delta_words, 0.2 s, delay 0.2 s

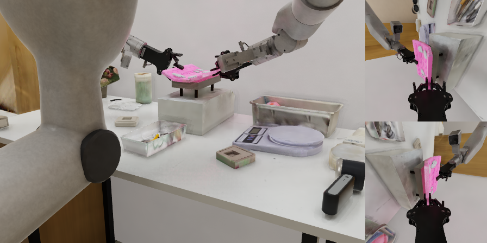R 100 153 1063, -70 41 59, -37 -91 19, 6. L -11 154 1123, 88 41 -24, -37 91 19, 6. Camera 325, 0 28 96, 100 0 0

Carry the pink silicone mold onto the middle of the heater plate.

R right 2 down 2 tipright 1 open 14 L down 2 tipaway 0 open 14
